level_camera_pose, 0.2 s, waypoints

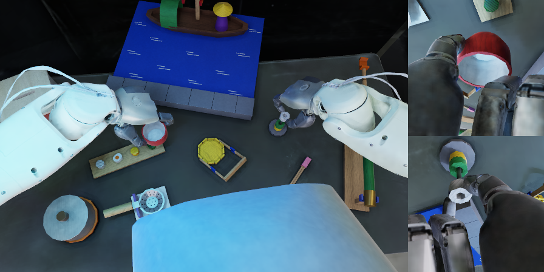R 223 705 330, 0 100 -1, 29 -1 -96, 21, tips -40 -82 196, -38 -111 197, -20 -77 98, -1 -80 91, 17 -86 81. L -133 670 272, 0 100 0, 70 1 72, 59, tips -54 65 199, -54 136 199, -20 75 101, 0 78 94, 18 84 83. Camera 791, 0 93 36, 100 0 0
R556676333500600499529499404021t500500500i500500500m500500500r500500500l500500500 L467667318500600500570501572059t500500500i500500500m500500500r500500500l500500500

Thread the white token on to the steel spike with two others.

R555679332500600500529500404000 L467667318499600500570501572016
